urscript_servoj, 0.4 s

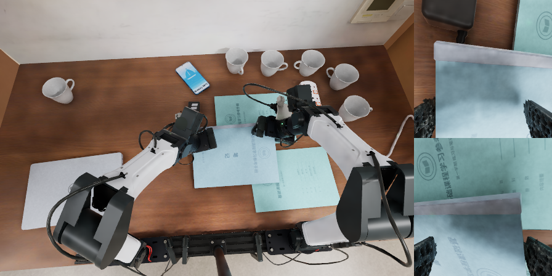R joints 0 98 62 -41 -19 14, 343 -188 74, 21 34 -92, -15 -92 -37, 84. L joints -31 101 59 -22 7 -39, 332 32 56, 32 -33 -89, 7 -93 37, 84. Camera 66 25 789, 36 -2 -93, -6 -100 -1
servoj([0.0032, 1.7031, 1.0750, -0.7143, -0.3401, 0.2490]) # right
rq_move(18) # right
servoj([-0.5338, 1.7706, 1.0246, -0.3832, 0.1138, -0.6858]) # left
rq_move(18) # left

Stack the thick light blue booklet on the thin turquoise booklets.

servoj([-0.0373, 1.7788, 1.2087, -0.7656, -0.5338, 0.1509]) # right
servoj([-0.5827, 1.8466, 1.1863, -0.3871, 0.1803, -0.7285]) # left
rq_move(19) # left
